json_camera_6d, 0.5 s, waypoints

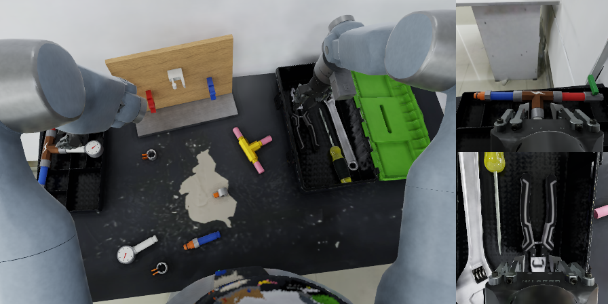R 216 -131 1015, -15 34 93, -97 12 -20, 38. L -438 -32 895, -71 24 66, 0 -94 34, 36. Camera 940, 0 -34 -94
{"right": {"position": [0.216, -0.131, 1.015], "rotation": [0.184, 0.933, -0.308, -0.971, 0.124, -0.205], "gripper": 0.038}, "left": {"position": [-0.438, -0.032, 0.895], "rotation": [-0.705, -0.238, -0.668, 0.000, -0.942, 0.336], "gripper": 0.036}}

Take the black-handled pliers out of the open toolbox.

{"right": {"position": [0.211, -0.129, 1.028], "rotation": [0.186, 0.935, -0.303, -0.970, 0.125, -0.208], "gripper": 0.038}, "left": {"position": [-0.438, -0.032, 0.895], "rotation": [-0.705, -0.239, -0.668, 0.000, -0.942, 0.336], "gripper": 0.036}}
